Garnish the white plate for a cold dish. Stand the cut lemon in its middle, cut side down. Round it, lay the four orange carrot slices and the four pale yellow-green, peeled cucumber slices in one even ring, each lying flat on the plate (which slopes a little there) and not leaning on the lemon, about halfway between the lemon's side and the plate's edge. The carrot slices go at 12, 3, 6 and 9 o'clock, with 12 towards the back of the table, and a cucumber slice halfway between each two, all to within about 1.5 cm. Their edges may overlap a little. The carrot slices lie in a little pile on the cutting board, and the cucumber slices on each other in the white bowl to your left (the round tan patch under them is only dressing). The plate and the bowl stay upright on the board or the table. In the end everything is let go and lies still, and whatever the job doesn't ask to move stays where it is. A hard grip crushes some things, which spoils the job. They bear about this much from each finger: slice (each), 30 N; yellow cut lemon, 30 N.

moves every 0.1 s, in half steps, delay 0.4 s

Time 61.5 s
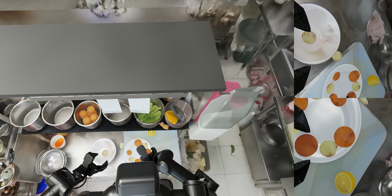C564 R508847316491585551582478552059e583781249 L435825303536577553583500444072e371729209

R608480506502512514512
R607480502502510514508
R605480502502510512510
R603484499500510510507e575398457
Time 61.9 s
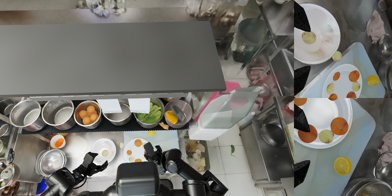C564 R516837318485583553587486547063e593776246 L435825303536577553583500444072e371729209

R581490496499508508507e554416466
R562496491499508506505
R530500488
R512506488
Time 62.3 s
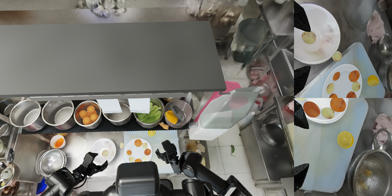C564 R536832321479579557592496540074e613758238 L435825303536577553583500444072e371729209

R501502494
hold
hold
hold
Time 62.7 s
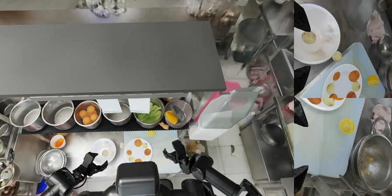C564 R546830321478578558593499536079e620747234 L435825303536577553583500444072e372729209

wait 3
Le513520482
Le528538464
L501498504e537548457
L501498504e541552458
Le547556457
Le555562456
